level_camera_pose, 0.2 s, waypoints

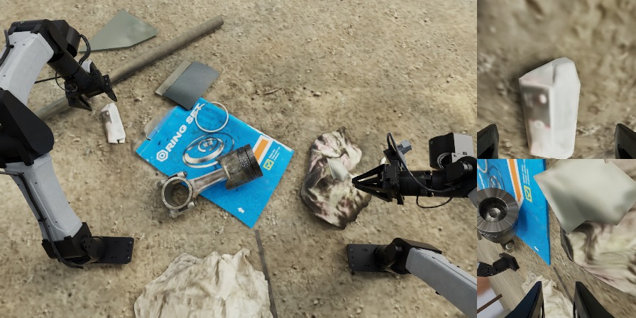R 303 592 116, -76 64 14, 57 75 -35, 23. L -438 659 388, 7 99 -11, 92 -2 39, 79. Camera 725, -1 96 29, 100 1 0
R576648279424564514557575465023 L391665347507599489592498539079

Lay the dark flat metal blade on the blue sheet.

R565648271448585489581545464027
